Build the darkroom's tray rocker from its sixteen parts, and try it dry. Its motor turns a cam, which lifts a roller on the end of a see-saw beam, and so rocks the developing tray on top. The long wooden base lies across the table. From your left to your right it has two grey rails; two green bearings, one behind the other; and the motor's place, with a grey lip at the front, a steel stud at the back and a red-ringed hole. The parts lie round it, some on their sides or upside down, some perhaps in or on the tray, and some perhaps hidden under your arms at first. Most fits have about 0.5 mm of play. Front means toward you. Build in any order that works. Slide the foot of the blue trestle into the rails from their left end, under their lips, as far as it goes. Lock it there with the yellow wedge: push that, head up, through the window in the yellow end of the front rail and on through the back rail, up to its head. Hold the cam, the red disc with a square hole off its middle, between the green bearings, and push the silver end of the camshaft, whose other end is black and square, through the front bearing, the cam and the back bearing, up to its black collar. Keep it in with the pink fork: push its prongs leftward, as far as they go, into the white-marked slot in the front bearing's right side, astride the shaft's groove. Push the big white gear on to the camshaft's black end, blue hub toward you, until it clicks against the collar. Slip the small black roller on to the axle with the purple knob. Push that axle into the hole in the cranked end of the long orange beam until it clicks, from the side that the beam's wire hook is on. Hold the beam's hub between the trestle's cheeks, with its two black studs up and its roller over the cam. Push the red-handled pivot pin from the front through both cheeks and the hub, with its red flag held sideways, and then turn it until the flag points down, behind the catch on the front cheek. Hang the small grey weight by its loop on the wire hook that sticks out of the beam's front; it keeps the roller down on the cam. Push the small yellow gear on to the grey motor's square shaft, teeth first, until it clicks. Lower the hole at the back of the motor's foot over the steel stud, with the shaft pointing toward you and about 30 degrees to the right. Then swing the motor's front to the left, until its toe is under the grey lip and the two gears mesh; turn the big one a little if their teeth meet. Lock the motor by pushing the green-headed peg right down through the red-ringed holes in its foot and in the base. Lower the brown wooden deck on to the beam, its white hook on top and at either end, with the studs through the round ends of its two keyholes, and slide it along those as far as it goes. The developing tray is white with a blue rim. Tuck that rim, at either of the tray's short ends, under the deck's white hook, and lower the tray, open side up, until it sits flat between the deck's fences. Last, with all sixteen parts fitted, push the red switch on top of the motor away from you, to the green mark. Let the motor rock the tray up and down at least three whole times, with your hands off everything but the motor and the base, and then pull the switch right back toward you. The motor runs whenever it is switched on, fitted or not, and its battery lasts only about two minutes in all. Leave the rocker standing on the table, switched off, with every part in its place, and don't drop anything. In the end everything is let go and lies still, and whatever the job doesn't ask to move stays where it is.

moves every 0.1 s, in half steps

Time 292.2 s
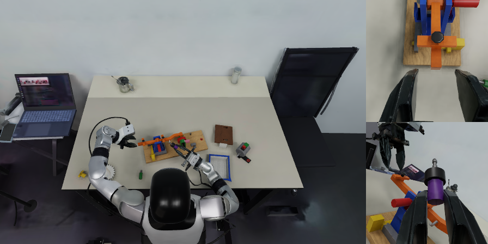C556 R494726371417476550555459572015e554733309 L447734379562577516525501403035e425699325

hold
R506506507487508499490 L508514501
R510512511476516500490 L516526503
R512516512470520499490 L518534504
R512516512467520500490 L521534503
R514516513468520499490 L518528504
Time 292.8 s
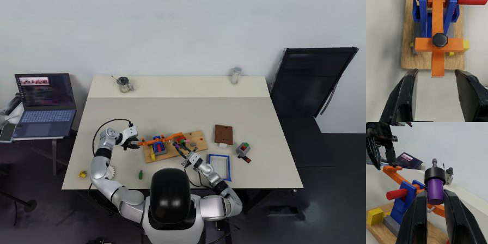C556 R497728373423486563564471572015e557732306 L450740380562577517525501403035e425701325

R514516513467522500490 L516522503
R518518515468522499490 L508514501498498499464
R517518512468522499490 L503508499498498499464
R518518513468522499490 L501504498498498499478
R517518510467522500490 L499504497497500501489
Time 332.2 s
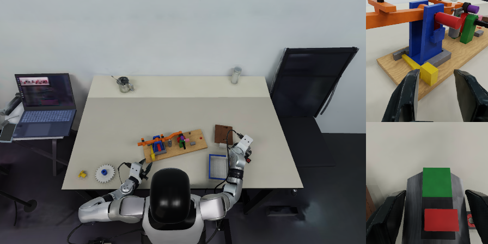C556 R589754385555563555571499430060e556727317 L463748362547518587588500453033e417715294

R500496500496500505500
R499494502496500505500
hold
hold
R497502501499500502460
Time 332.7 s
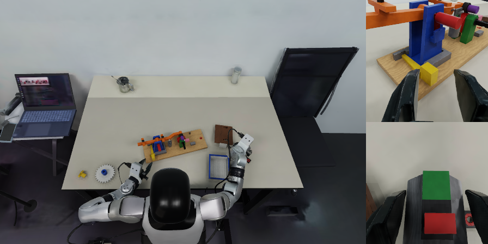C556 R589754385554565553571499430060e557726318 L463748362547518587588500453033e417715294

R497500501501500503460
R500500500500500500460
R500500500500500500460
R500500500500500500460
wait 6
R495458502500496500490
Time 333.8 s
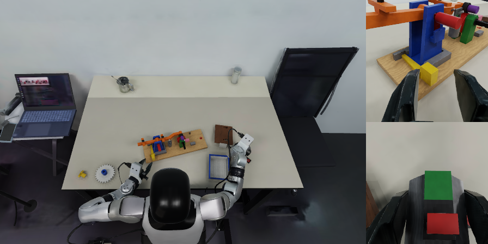C556 R589753385553566553571499430052e557725318 L463748362547518587588500453033e417715294

R489416506500494500490
R464402517503478499490
R447402531509466500490
R432426529507458499490
R428440529504456500490
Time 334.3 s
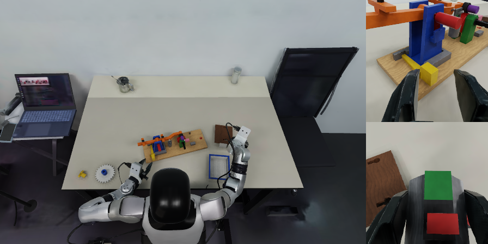C556 R579739388541568562584499446052e558721321 L463748362547518587588500453033e417715294

R427446531507456499490
R427450531507454499490
R422456531506454501490
R424460532504454500490
R422466531506454501490e513462510
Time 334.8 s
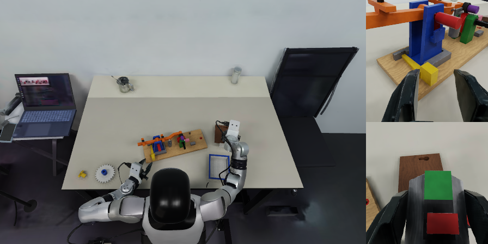C556 R565732393520567572597499474052e559717324 L463748362547518587588500453033e417715294

R425472530504454502490e514460508
R425478530504456502490
R417480533506456505490
R427486531506458501490
R431488530508460501490
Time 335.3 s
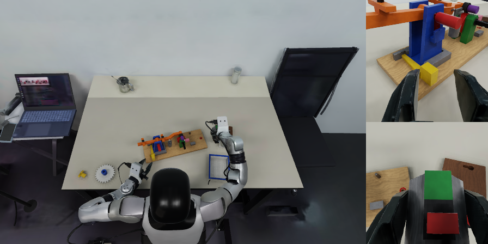C556 R548731397493568573600500509052e560710327 L463748362547518587588500453033e417715294

R431490532508458501490
R428492533508458501490
R432494535508458501490
R432500533508458501490
R431506532510458502490
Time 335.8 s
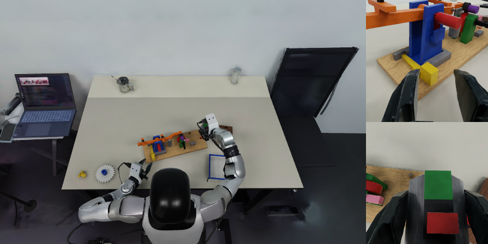C556 R531735402467568565590502543052e557706332 L463748362547518587588500453033e417715294

R433504531510460502490
R451498526510470502490
R461496524510478502490
R470496522510482502490
R469496521510482502490
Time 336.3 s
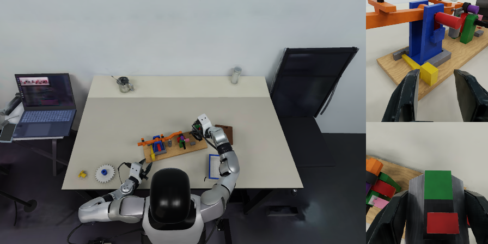C556 R523740405455568558581503558052e552706335 L463748362547518587588500453033e417715294

R473490521510486502490
R478484519510490502490
R484482517510494502490
R487484514510494502490
R485488513510494502490
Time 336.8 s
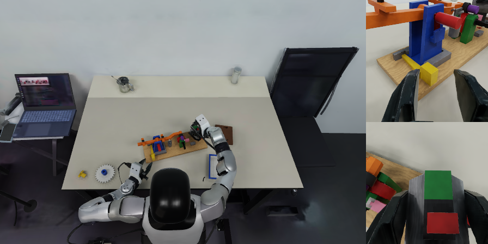C556 R520744406452568556577503563052e549706337 L463748362547518587588500453033e417715294

R485490513509494504490
R488492512509496504490
R491486511507498503490
R491480511508498501490
R489478510508498501490
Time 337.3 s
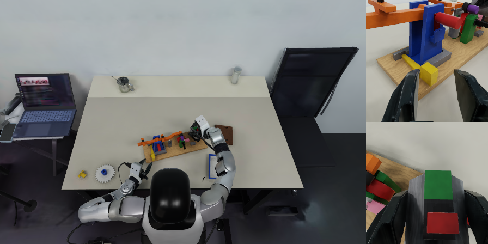C556 R520745406451567556577503564052e548707337 L463748362547518587588500453033e417715294

R489478510507498503490
R489478510507496503490
R489478510507496503490
R491480509507498503490
R492482507505498502490
